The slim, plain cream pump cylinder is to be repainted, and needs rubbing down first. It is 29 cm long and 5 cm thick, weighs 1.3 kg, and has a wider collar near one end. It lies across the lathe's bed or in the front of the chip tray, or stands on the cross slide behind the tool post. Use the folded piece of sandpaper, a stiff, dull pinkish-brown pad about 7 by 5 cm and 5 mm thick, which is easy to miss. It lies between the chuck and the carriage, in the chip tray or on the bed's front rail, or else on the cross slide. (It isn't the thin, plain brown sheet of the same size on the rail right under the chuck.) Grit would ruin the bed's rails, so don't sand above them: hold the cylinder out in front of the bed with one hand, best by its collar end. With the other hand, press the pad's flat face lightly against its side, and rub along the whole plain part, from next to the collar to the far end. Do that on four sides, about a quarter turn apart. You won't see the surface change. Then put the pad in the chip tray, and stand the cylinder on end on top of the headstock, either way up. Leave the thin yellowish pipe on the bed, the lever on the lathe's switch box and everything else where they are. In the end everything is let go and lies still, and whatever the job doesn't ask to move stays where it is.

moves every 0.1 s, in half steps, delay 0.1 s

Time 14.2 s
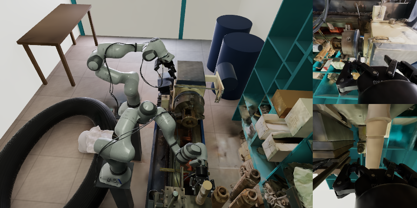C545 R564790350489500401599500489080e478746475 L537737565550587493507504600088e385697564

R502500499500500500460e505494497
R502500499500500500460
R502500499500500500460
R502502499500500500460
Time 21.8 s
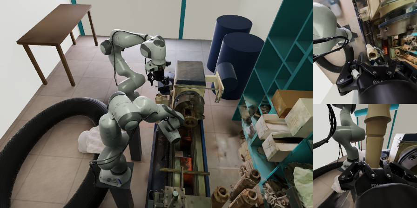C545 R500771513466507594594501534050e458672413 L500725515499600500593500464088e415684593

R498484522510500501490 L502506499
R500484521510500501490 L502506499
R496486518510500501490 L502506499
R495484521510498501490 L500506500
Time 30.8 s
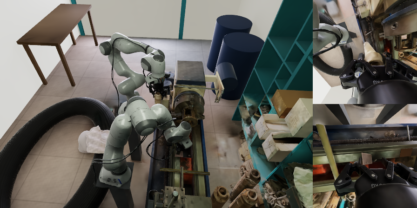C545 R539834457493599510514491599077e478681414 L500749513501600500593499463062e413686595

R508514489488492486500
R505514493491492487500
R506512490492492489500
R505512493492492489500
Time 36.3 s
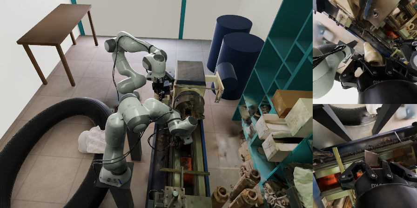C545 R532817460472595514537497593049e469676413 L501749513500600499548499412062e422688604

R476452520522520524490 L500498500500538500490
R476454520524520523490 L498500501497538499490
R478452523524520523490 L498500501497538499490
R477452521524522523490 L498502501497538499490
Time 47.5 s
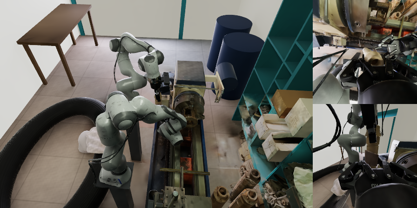C545 R502762507465501594594500535049e453671413 L502749513518598500507498400062e427695615

R503504494 L497498506501462502490
R503502496 L498498508503460501490
L498498508503460501490
L498498508503462501490
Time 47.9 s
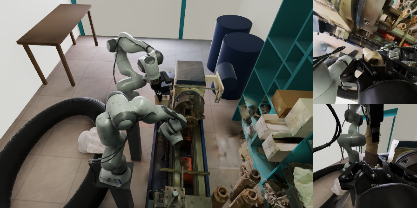C545 R502763506465502594594500535049e453671413 L502749513518598504536498407062e423692609

L497498506501462502490
L496498509501460502490
L495498507501460502490
L496498509503462501490
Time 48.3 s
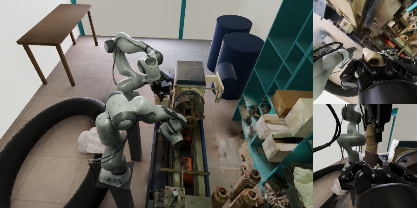C545 R502763506465502594594500535049e453671413 L502749513515598508561497421062e420689604

L495498507503462501490
R498490505 L495498507501460502490
R495480512 L497498506501460502490
R492472518 L496498509501460502490
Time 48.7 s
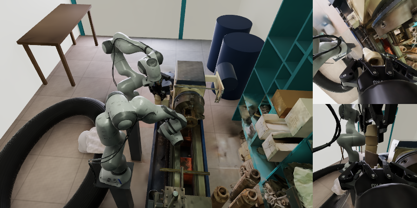C545 R502762506465502594594500535049e452671413 L502749513513599511581496441062e417686599

R493472520 L496498509503460501490
R492496515 L497496504501478502490
R491516514505500502490 L499498498501494502490
R491532514505500502490 L499500498
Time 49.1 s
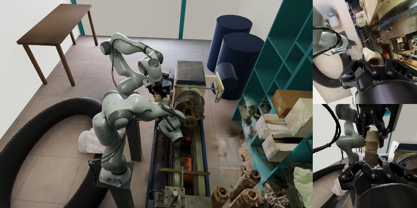C545 R502759508465502594594500535049e449670414 L501749515510598514591497459062e415685595

R493540513505500502490 L501494497499498503490
R496536514 L499494498
R496534514504498500490 L499494498
R496538514504498500490 L498498501502500504490
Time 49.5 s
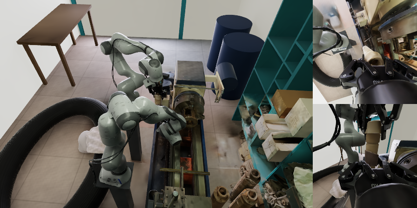C545 R501766510465499594594500535049e458672413 L501749514509599514591498459062e416684594

R493542513504498503490
R493544513504500503490 L498498501503500505490
R494542515504500500490
R495544516504500500490 L499498503503500505490
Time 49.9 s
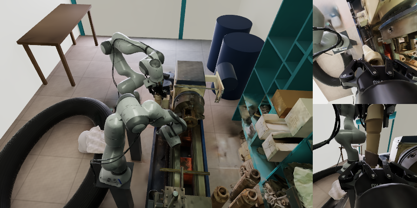C545 R500774511465496594594500535049e469676413 L501749514507599515591500459062e416683593

R495546516505500502490 L497502504
R494548515505500502490 L497502504505500504490
R495550516505500502490
R494550519505498502490 L497500504505498504490
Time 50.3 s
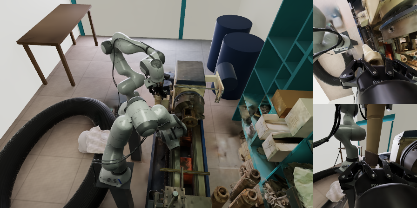C545 R499783514466492594594500535049e480683413 L501749514505599516591502459062e418682592

R494552519505498502490 L498500505505498504490
R494554522505500502490 L498500505506500506490
R494556522505500502490 L498500505507500505490
R491556525507500501490 L497500506507500505490
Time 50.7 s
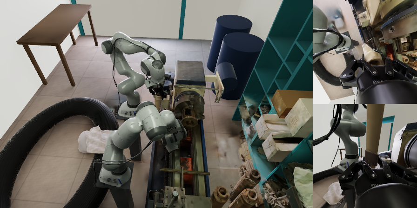C545 R498794517465488593594501535049e492693414 L501749514503598519591505460062e419681591

R491558525507500501490 L495500507507498505490
R498510505500500500490 L497500506501498502490
R506460485495500498490 L497502506496500500490
R511424474491500496490 L497502506491500500490
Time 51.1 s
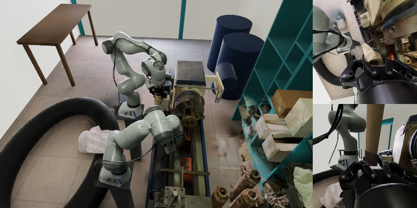C545 R497800520466485593594500535049e499700415 L501748514501598520591507460062e420680589

R504428478494500497490 L495506507492500502490
R500446484496500500490 L497506506494500501490
R505448484496500500490 L499506503493500499490
R504444486 L497506504493500499490
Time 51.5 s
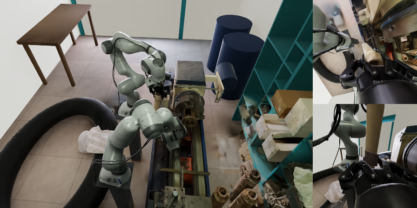C545 R499787515465491593594500535049e485686413 L501748514502599513591503460062e418682592

R499442489495500498490 L496506505494500501490
R500448491 L497506504494500501490
R501450490496502497490 L498504501494500501490
R502450495497502499490 L499506503494500501490
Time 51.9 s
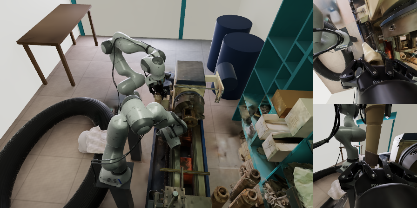C545 R500776512465495593593500535049e472678413 L501748513503600508591501460062e417684595

R500452496496500500490 L496506502494500501490
R498454496 L496506502492498502490
R499458498497500499490 L496506500491500500490
R498474501 L498506501
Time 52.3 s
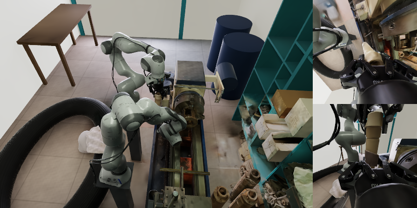C545 R501767510465499594594500535049e460673413 L501748513503600502592498460062e415686597

R496476502 L498506501
R497476504 L497506499498500501490
R498474501500500500490 L499506498496500502490
R499480503 L497506499
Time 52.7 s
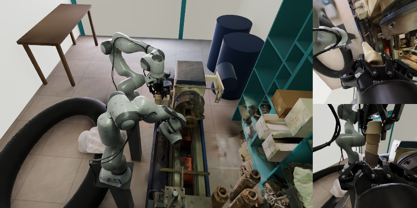C545 R501763509465500594594500535049e455671414 L501748513503600500592497460062e414687598

R497484504 L497504499496500502490
R497486504
R497482504500500500490 L499500498496500500490
R497478504
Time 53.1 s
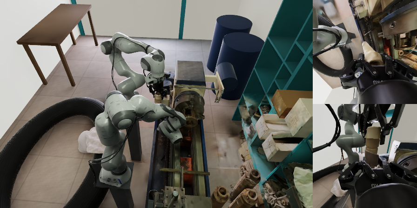C545 R501760509465501593594500535049e451671414 L501749513503600499592497460062e414688599

R497482504 L500502500496500500490
R497490504
R497494504
R498496505
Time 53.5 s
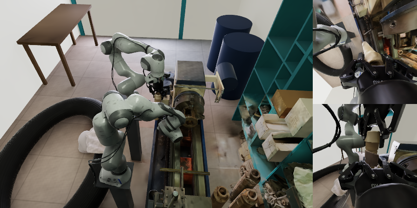C545 R501758509465503593594500535049e448670414 L501749513503600497592496460062e414689600

R498496505
R498496505
R498496505
R497496504
R497496504
R497498504
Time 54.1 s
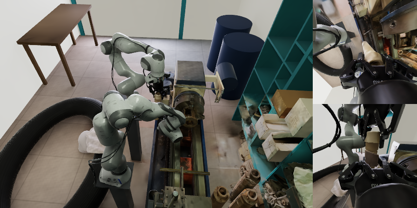C545 R501758509465502594594500535049e449670414 L501749513502600497592496460062e413689599

R497498504
R497498504
R497498504
R497498504
R497498504
R497498504
R497498504
R497498504
R500508496 L501500497500484500490
R501518490 L502500499500468500490
R504528482 L502500499501462497490
R508534477 L501498502503462496490
R507520483 L497498504504464498490
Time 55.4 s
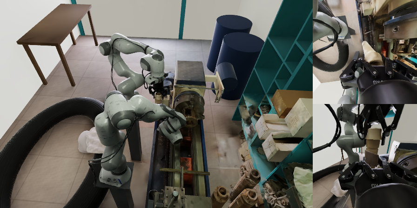C545 R501761508465501594594500535049e452671414 L501749513504600496598495482062e411688597

R504508491 L497500506503464501490
R502502495 L498500508503462501490
R502504495 L498500508503462501490
R503506494 L498500508504464500490
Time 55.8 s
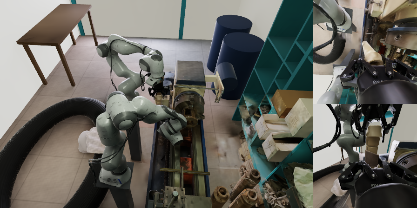C545 R502762507464501593593500536049e454671413 L501749512505600498599495509062e407688593

R503504496 L497498506504464500490
L498498508504462500490
L497498506503462501490
L498498508503462501490
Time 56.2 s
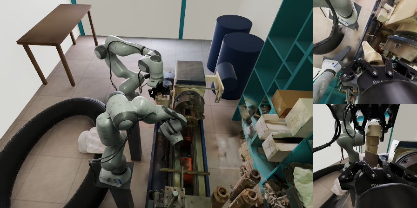C545 R502763506465501593594500535049e454671413 L501749513506600500593494536062e403688588

L498498508504464500490
L498498508504464500490
L498498508503462501490
L498498508503462501490
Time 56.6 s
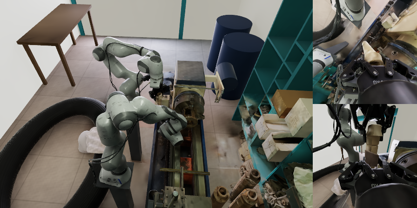C545 R502763506465501594594500535049e454671413 L501749513506600502580494560062e400688583

L498498508504462500490
R497490506 L497498506504464500490
R495480512 L497498506503464501490
R492470518 L498498508502462499490
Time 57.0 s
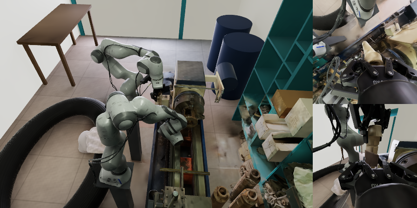C545 R502762507464501593593500536049e453671413 L501749513506600504560493580062e398688578

R491470521 L498498508502462499490
R491494516 L499498503502478499490
R490516515
R491530514505500502490 L501498497502500499490
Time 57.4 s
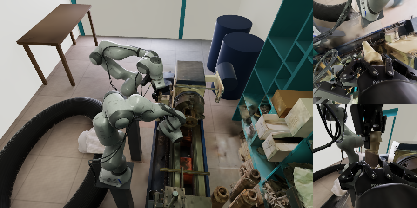C545 R502759509465502594594500535049e450670414 L501749514506600507543492590062e395689574

R494536515 L503492496
R496536514503500501490 L501492497503500496490
R496534514503500501490 L502494499
R493538513 L500494500
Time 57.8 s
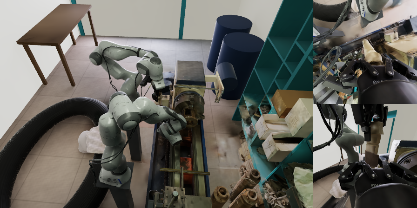C545 R501766510465499594594500535049e459672413 L501750514507599508543490590062e396689574

R494542515504500500490 L500494500504500498490
R494542515504500500490 L501496502
R494542515504500503490
R494544515504498503490 L499500503504500500490
